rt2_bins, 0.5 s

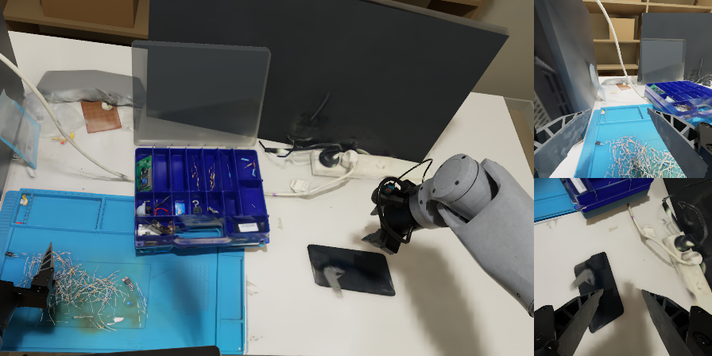R 399 -416 105, 27 21 -94, 87 -47 14, 56. L 357 183 134, 95 -18 -26, -18 -98 1, 83. Camera 1 -6 893, 52 -23 -82, -12 -97 20

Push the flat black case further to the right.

0 110 179 118 107 156 190 116 128 128 128 128 128 128 0
